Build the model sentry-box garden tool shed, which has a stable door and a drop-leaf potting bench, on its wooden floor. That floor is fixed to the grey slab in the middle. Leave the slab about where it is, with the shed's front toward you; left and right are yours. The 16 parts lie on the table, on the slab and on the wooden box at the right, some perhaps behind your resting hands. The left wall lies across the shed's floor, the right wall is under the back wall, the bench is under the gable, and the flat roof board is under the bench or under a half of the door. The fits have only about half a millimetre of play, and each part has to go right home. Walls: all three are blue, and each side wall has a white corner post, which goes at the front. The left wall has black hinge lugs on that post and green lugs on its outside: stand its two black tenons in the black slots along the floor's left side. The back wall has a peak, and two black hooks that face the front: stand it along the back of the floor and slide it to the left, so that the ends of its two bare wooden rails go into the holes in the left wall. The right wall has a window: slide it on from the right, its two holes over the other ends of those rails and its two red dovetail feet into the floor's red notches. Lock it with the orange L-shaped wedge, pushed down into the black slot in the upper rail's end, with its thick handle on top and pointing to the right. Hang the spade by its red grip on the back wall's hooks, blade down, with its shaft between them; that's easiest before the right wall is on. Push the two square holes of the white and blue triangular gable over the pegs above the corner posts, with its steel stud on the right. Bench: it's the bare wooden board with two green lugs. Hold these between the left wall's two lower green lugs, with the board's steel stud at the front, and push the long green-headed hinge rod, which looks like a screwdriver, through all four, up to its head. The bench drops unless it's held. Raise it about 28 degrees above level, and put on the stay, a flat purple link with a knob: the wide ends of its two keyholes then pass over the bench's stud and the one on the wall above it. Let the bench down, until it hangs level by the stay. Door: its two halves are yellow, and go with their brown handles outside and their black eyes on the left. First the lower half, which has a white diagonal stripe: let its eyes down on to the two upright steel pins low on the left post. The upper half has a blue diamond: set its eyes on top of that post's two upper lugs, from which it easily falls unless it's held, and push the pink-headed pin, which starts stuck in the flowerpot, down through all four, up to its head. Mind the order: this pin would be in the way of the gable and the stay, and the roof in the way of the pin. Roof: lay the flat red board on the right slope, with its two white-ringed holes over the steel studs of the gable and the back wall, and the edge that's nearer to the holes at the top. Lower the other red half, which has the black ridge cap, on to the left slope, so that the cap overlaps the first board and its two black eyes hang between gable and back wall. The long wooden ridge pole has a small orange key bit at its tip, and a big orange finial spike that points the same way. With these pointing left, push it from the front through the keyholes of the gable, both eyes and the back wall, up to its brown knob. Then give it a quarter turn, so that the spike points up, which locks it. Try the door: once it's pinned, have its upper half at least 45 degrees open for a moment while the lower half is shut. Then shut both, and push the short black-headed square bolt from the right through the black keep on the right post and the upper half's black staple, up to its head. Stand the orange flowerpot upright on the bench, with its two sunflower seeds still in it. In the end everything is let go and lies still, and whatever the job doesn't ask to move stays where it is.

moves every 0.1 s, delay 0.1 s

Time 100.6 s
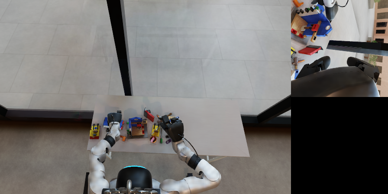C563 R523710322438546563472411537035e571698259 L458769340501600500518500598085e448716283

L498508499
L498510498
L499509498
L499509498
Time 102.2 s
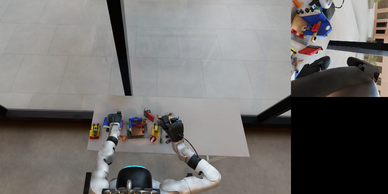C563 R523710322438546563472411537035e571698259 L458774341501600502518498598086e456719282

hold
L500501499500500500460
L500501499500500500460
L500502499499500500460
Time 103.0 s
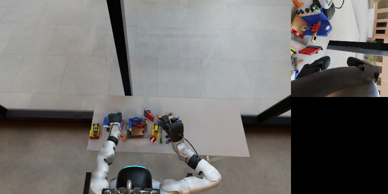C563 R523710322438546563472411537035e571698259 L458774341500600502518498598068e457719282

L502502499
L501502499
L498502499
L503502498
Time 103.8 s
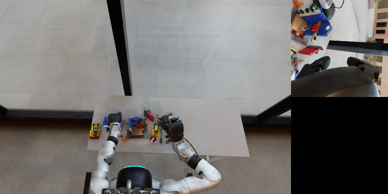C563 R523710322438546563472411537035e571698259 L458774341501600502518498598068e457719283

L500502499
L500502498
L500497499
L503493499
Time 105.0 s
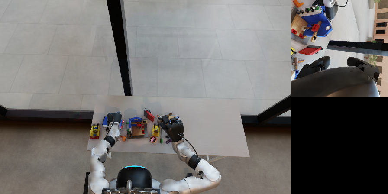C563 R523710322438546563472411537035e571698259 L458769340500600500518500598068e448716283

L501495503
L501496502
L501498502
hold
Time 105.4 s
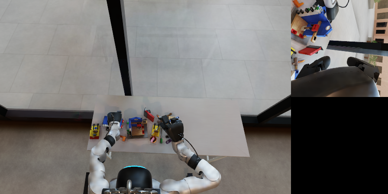C563 R523710322438546563472411537035e571698259 L458768340501600501518499598068e448716283

hold
hold
hold
R499510497492501503540 L497496497500500497490
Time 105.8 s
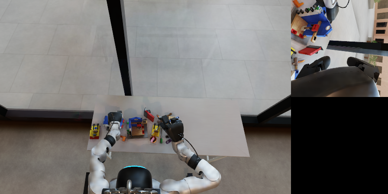C563 R523710322438546563472411537035e571699259 L459768340501600501519499598068e447716283

R498520494485501506540 L495492493499499495490
R496528492478500509540 L495486487498499489490
R495530492477500510527 L500485481497498484490
R494529491478499510519 L499482478497497480490
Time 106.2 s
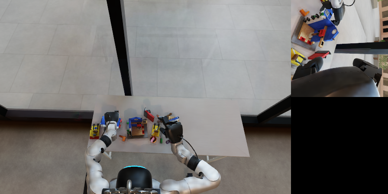C563 R522716320435551556479417552067e571700258 L455764339507600501516498599068e441714282

R492529490478499511512 L503479478496497478490
R491528489478498511509 L503477479496496476490
R490528488478498511507 L504477480496495476490
R490526487478497511506 L504477481496495476490
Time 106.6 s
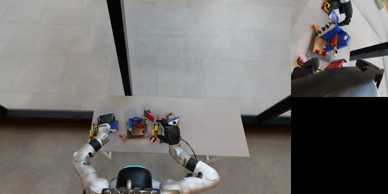C563 R520726317428555542488431571077e571703259 L452758331529596497510500600068e429710276

R489526486478497512505 L505476482497494476490
R489525486479498513500 L505476483497494476490
R488524485479498513500 L506476483497493476490
R488522485480498513500 L505475485497493476490
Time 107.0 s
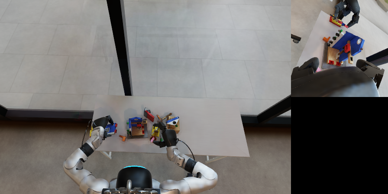C563 R516735312419552526494449586078e570706258 L452751325553585496501504600068e422708269

R487520484480497513500 L505475485496492476490
R487519483480497514500 L506476486496492477490
R486517483480497515500 L507476487496492477490
R485516483481497515500 L507477487496492477490e494504482
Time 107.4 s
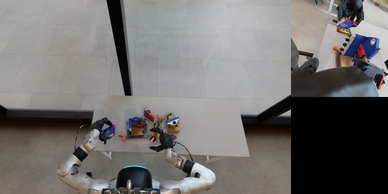C563 R511742307411543512498469595078e569710258 L452745319573568497493511599068e418707263

R485514483481497516500 L506477487496491477490e494505482
R485512483481497516500 L507477488496491478490
R485511484482497517500 L508476489496491479490
R485509485483497517500e495516493 L510478489496491479490
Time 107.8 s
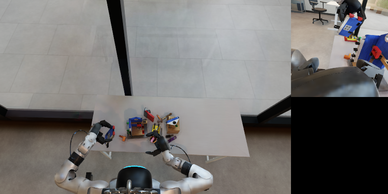C563 R506746302404527502499490599078e568714257 L454739315587549503486520597068e416708257

R486507485483498517500e495516492 L510480489495490479490
R487503488485498517500 L512481490495490478490
R488501490486498517500 L514481490495490478490
R487501489486498518500 L516482490495491478490
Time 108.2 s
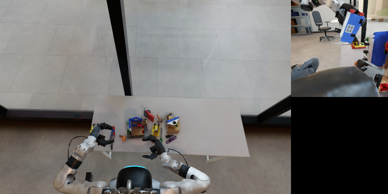C563 R501749297400508497497508600078e566719255 L457734311595528512480530593068e415710253

R487501489485499519500 L516483491496491479490
R487499489485499520500 L519485492496490479490
R489499490485499521500 L521486492496490479490
R490498491486500521500 L525486493496489478490
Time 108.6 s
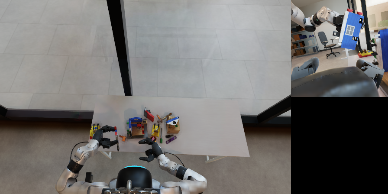C563 R497750294401485496493523597078e563724254 L463730309597506523477540589068e417715251

R491497493486501521500 L527488494497489478490e519531495
R492496494487501521500 L533490497498488479490e527537498
R493495496487501522500 L536493499498488481490
R494494497488502522500 L536499502499490486490
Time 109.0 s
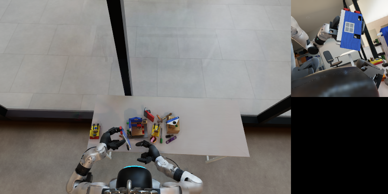C563 R494749292408462501487535593078e561728251 L474726309591482537475548584068e424725250

R495494499488503522500 L535504503500492489490
R497494500489504522500 L522504502500495495490
R498494501489504523500 L510504499
R500494502490505523500 L502503497
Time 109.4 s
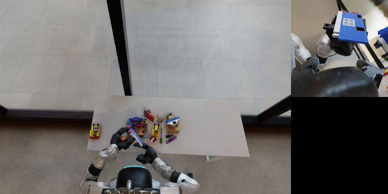C563 R493748292420441511481542589078e557732249 L484726310585472545473551582068e434733252

R501494504490505523500 L502502496
R503495505491506522500 L502501496
R504495506491507522500 L502501496
R506497506491508522500 L502500496
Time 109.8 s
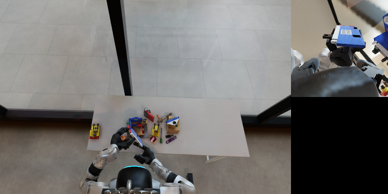C563 R493746294439424523476545586078e553735247 L484726311585473545472551582068e434733252

R507498507491509522500 L502500497
R508500507492509521500e483510486 L501499498
R508501507494508518500e483509486
R506501505495506515500
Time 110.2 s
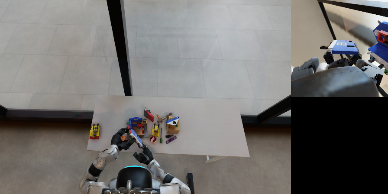C563 R496746297462415536475547585078e548738244 L484726310585472545473551582068e434733251

R503497504497503510500
R500495502497502507500
R497493502498501506500
R496492502498501506500
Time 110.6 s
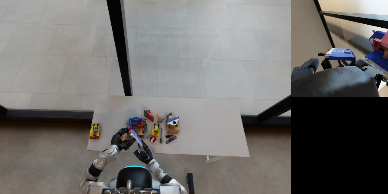C563 R498746300472413540476547585078e545740242 L484726310585472545473551582068e434733251

R496493501499500505500e491503493
R496495499499499504500e492503492
R495495497500498503500
R495497497
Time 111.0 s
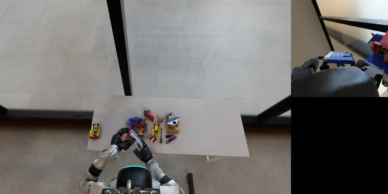C563 R499745301477413542476548585078e543740241 L484726310585472545473551582068e434733251

R495497496
R494497495
R495497496
R497498497
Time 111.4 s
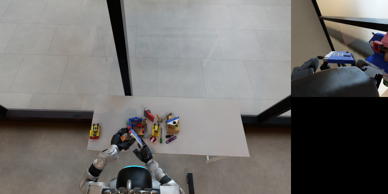C563 R498744301477412542475547584078e543740240 L484726310585472545473551582068e434733251

R498500499
R499500499
hold
hold
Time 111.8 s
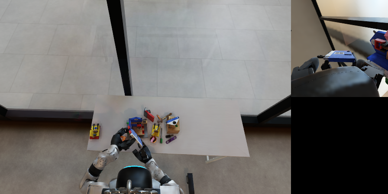C563 R497744300477412542474547584078e542740240 L484726310585472545473551582068e434733251

hold
R500496503500501501500
R499491506500502501500
R499488508500503502500
R499486509501503502500
R500488508501503502500
R500490507e493502497
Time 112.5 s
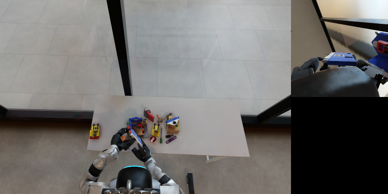C563 R497741302479412542475546585079e541741241 L484726310585472545473551582068e434733251

R501493505e493502496
R500496502
R500498501
hold
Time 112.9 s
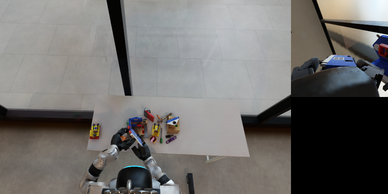C563 R497739303481411542476546585079e540741240 L484726310585472545473551582068e434733251

R500499501500500500460
R500499501500500500460
R500499500500500500460
R500499500500500500460
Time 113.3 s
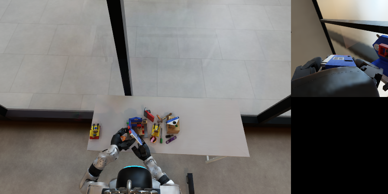C563 R497739304481411542476546585068e540741240 L484726310585472545473551582068e434733251

R500499500500500500460
R500499500500500500460
hold
hold
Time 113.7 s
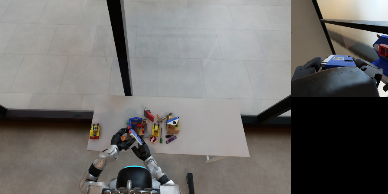C563 R497739304481411542476546585068e540741240 L484726310585472545473551582068e434733251

hold
hold
L500501500500500500520
L500501500500500500520
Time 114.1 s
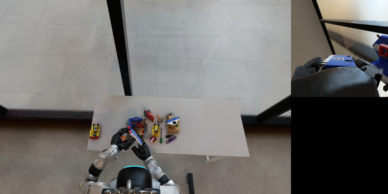C563 R497739304481411542476546585068e540741240 L484726310585472545473551582068e434733251

L500501500500500500517
L500500500500500500511
L500500500500500500508
L500500500500500500506
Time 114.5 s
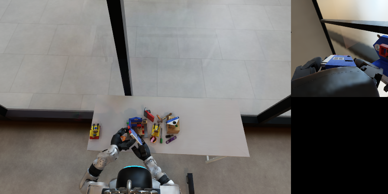C563 R497738304481411542476546585068e540741240 L484726310585472545473551582076e434733251

L500500500500500500505
L500500500500500500505
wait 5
L497501498
L494502497
L491502495
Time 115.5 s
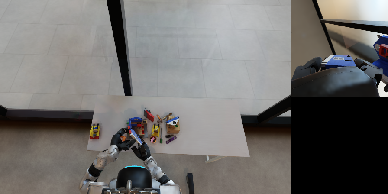C563 R497738304481411542476546585068e540741240 L484727309585473545473552581078e433733250

L490500495
L490499496
L491499497
L492499497
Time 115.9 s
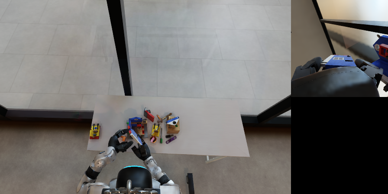C563 R497738304481411542476546585068e540741240 L481728308585473545473552581078e431732247

L493499496
L492499496
L494498497
L496498499
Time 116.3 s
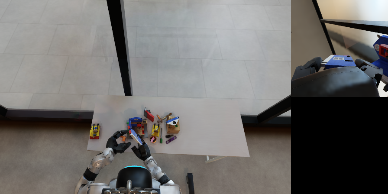C563 R497738304481411542476546585068e540741240 L478729306585473545473552581078e429731245

L499497500
hold
hold
hold
hold
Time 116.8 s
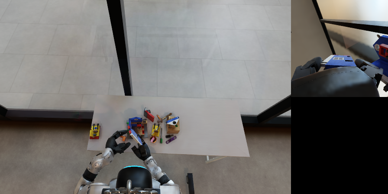C563 R497738304481411542476546585068e540741240 L478728306585472545474551582078e429731244

hold
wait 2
R511491504501499496490 L494499502503498500500
R522482508502498491490 L489497504505496501500
R523479508503498491490 L489496505505496501500
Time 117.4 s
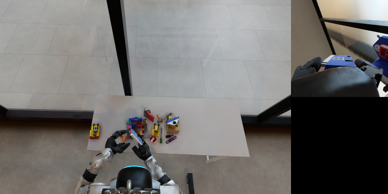C563 R498738304477412542477547585068e542740240 L477728306584471546473550582078e429731244

R518479508504497489490 L483493508507493503500
R516483509504496485490 L478492510509491503500
R516485509505496481490e522487507 L469490513512488505500
R514486509506496481490e518488506 L465488515514487505500
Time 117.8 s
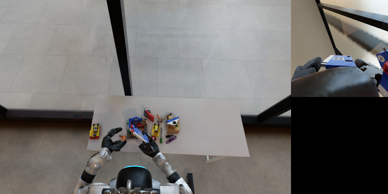C563 R505732306460416537480547586068e552736242 L471726309581469550465542583078e428730242

R512487508507496480490 L474492511510490504500
R512490508507496478490 L487496506505495502500
R511490507506496478490 L496499502
R511490507506496478490 L498500501
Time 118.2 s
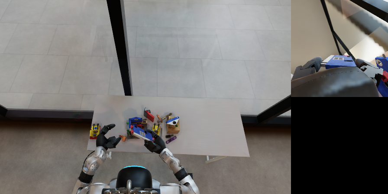C563 R509730308438427529486547587068e558731245 L464723312577467554455533583078e427730241

R510490507507496478490 L498501501
R510491508507496479490
R510491508507496479490
R510492508507496479490
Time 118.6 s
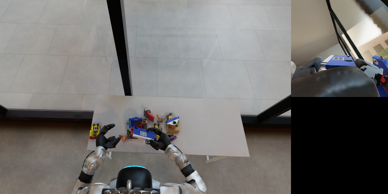C563 R511728309419445520491545589068e564724249 L463723312577467554455533583078e427730241

R510492508508496478490e508484510
R509492509508497478490e506485510
R510491509508497478490
R510491509508497478490
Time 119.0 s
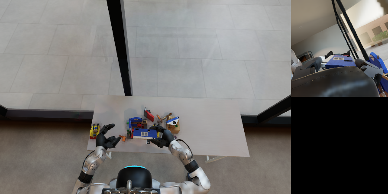C563 R513727311406466510495541591068e567718252 L463723312577467555455532583078e427730241

R510492509508497478490
R509493509508497478490
R509494508507497477490
R509494509507497477490
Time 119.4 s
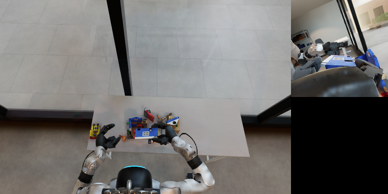C563 R515726312400491501498535594068e569712257 L463723312577467555455532583078e427730241

R509495509508497478490
R509495509508497478490
R509495509508497478490
R508495509508497477490
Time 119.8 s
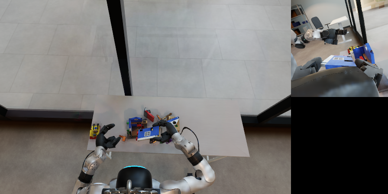C563 R516725313402518494500530596068e569706261 L463723312577467555455532583078e427730241

R509496509508497477490
R509496510508497477490
R509495510508497478490
R509495510508497478490
